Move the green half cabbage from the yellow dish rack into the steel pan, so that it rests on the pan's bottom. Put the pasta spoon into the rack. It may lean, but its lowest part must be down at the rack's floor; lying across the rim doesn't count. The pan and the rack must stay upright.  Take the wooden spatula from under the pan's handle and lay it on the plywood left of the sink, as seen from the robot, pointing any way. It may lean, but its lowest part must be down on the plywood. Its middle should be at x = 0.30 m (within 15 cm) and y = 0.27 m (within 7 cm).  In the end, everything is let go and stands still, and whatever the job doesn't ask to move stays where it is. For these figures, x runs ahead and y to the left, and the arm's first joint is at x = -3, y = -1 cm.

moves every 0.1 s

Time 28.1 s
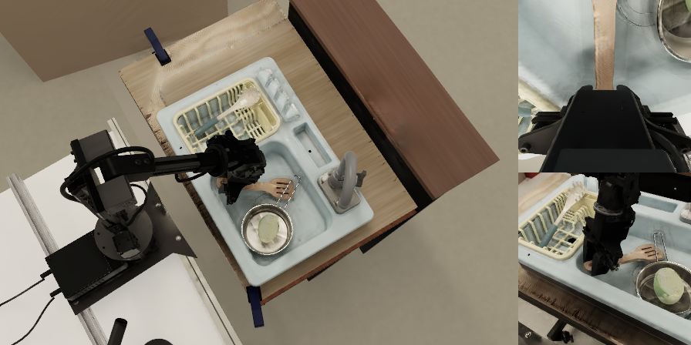C572 R485742321467595500499500600024

R498484501500484509490
R498477503500485508490
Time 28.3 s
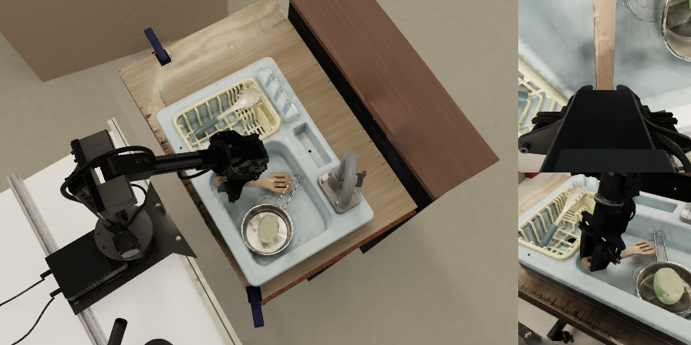C572 R484738321461592496489500599024

R496473504500486507490
R492465503501492496490
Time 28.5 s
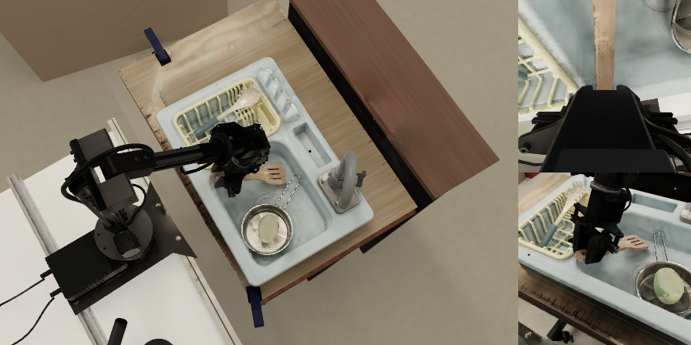C572 R482734322458590492480500598024

R488457502503497487490
R491468501504498489490
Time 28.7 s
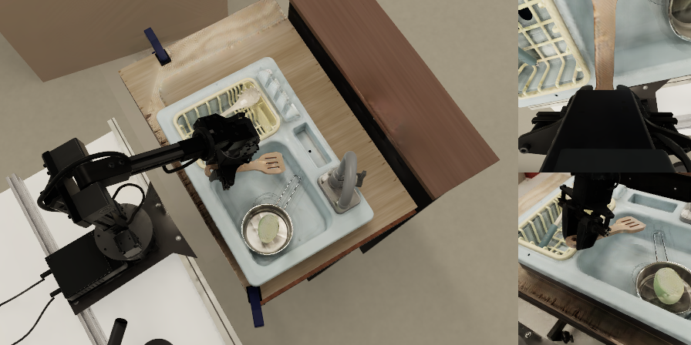C572 R481726324466594494477498597024

R498486499502499495490
R501496497
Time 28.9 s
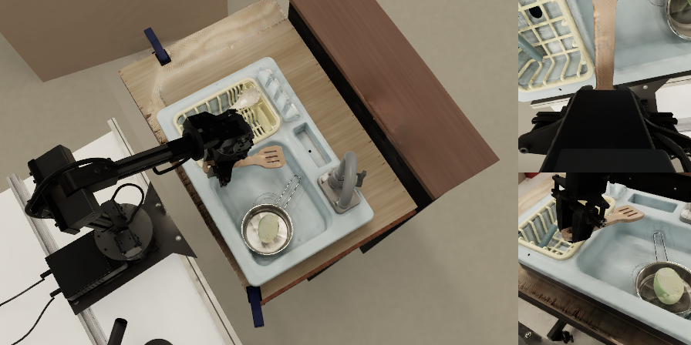C572 R481724324469595495476498597024

R501497497
R501497497
R501497497
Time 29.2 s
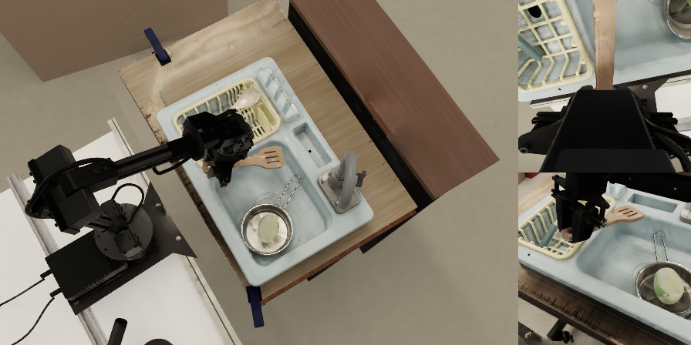C572 R480724324469595494476498597024

R500498498
hold
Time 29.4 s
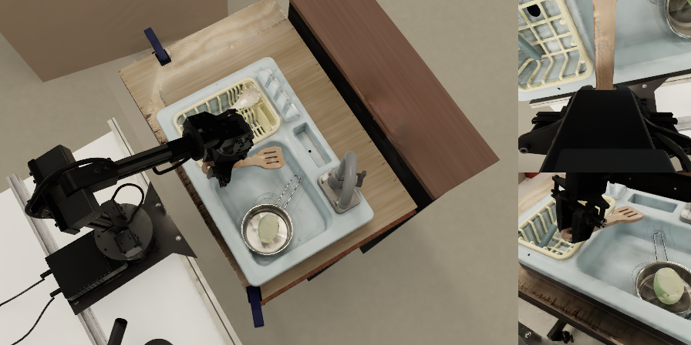C572 R480724323469595494476498597024

hold
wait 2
R500499515501500495490
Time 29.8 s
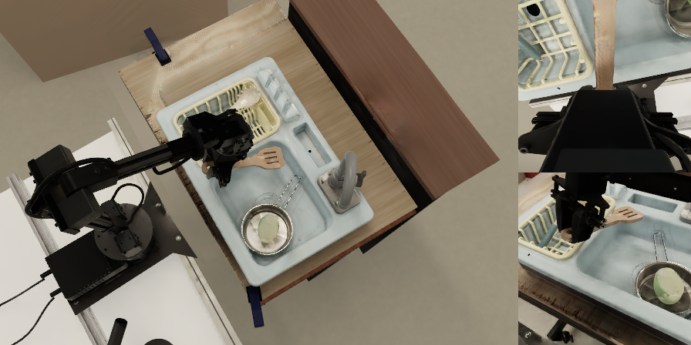C572 R480724324469595494477499597024

R499498530503500491490
R497498527503498493490
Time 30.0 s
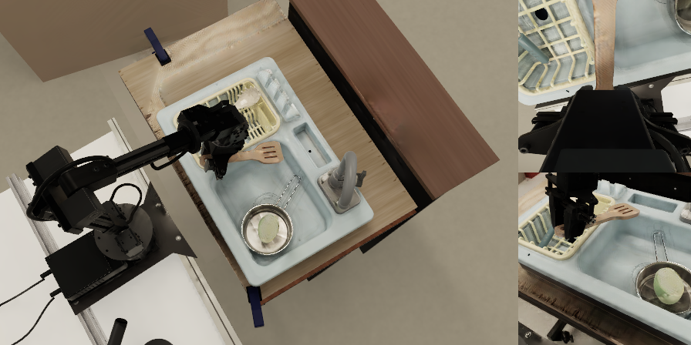C572 R479724327471596493479500598024

R496500528503498491490
R495501534504499488490
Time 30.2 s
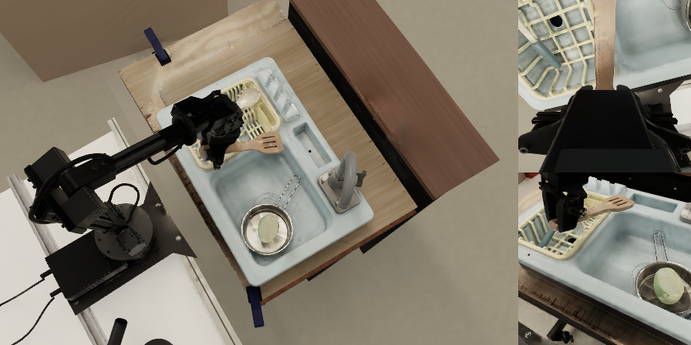C572 R479724333479598495480500598024

R492501539504497487490
R493500526503497493490
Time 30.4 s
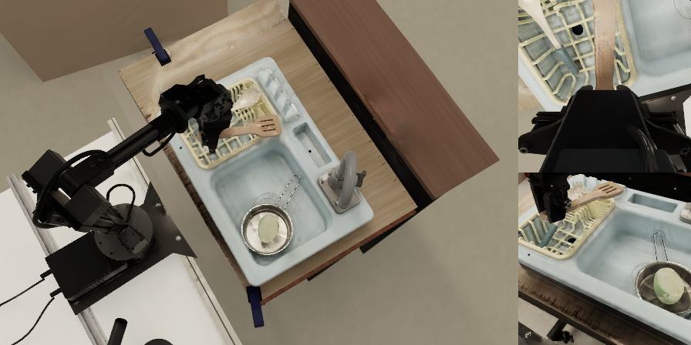C572 R477724340487599497479500598024

R492500526503496494490
R493501533503499492490
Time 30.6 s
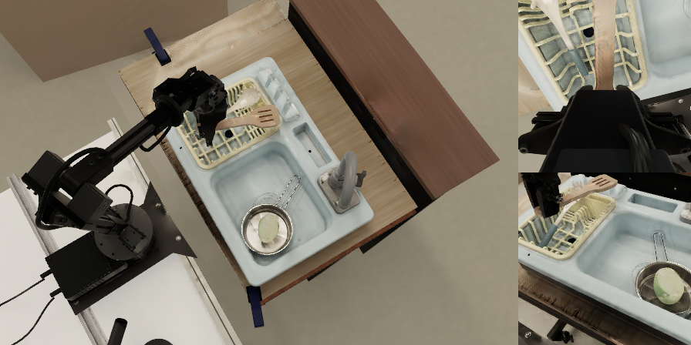C572 R477724343491600498479500598024

R490501539503497492490
R492501526502497495490
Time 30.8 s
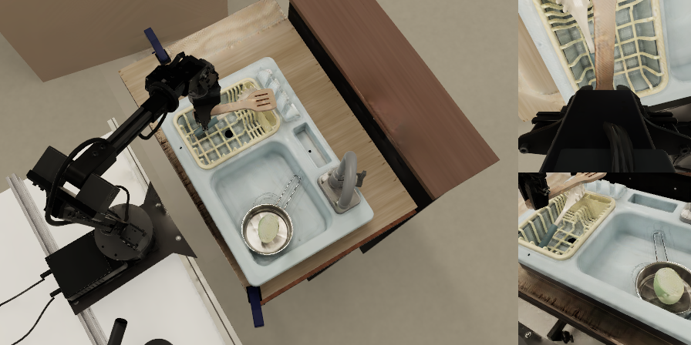C572 R475724351497600500478499598024

R492501526501498498490
R491501533
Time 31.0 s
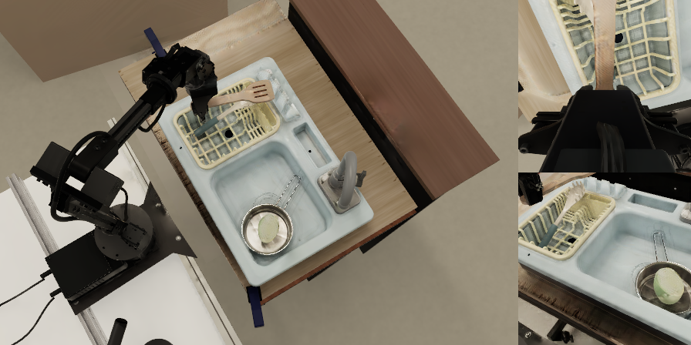C572 R474723356499600501479499598024

R488502538
R491503523
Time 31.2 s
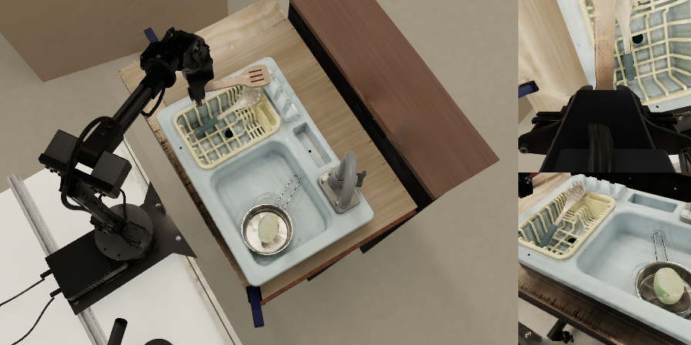C572 R473723362499600502479498598024

R492504523
R492506531
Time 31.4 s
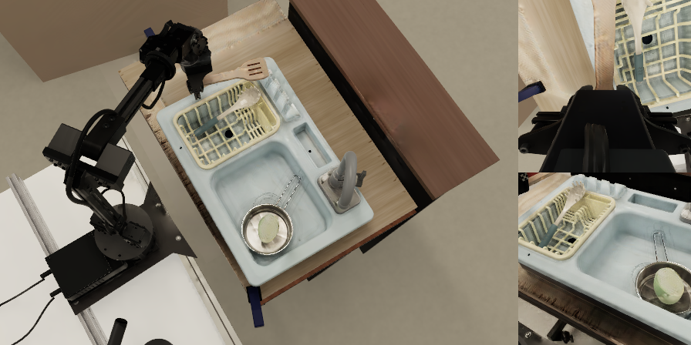C572 R472724366499600502478498598024

R489508537
R491507524
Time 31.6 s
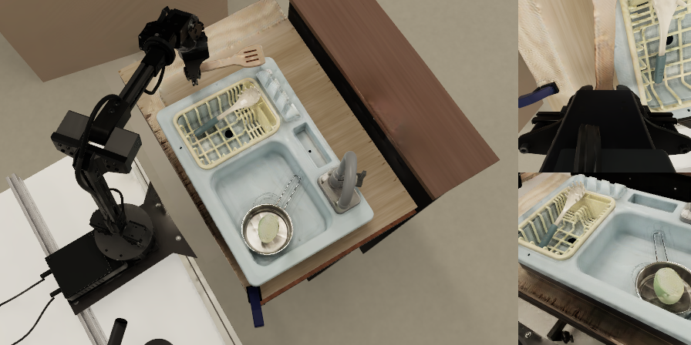C572 R470725374499600503478497597024

R493512522
R493517527
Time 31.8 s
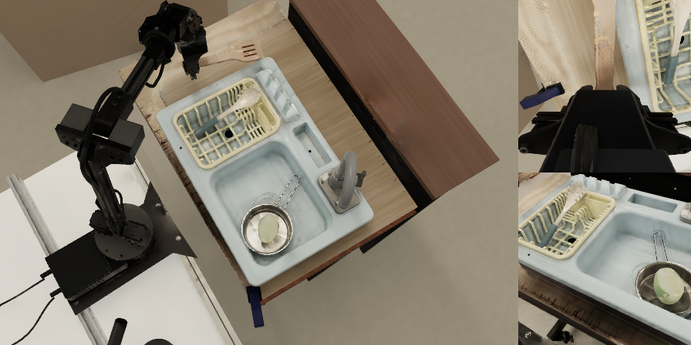C572 R469726377499600503478497597024

R491522532
R492517523
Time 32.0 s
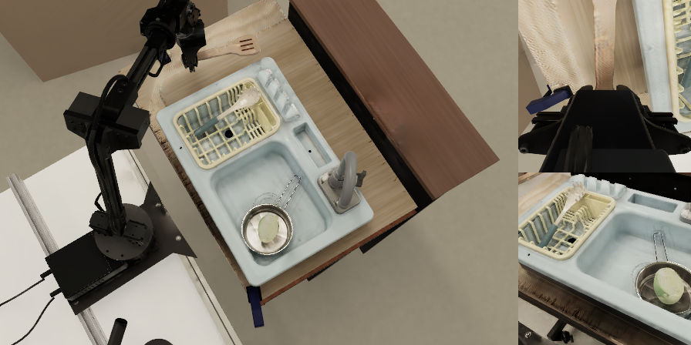C572 R468730383499600501478499598024

R494521518
R495527519
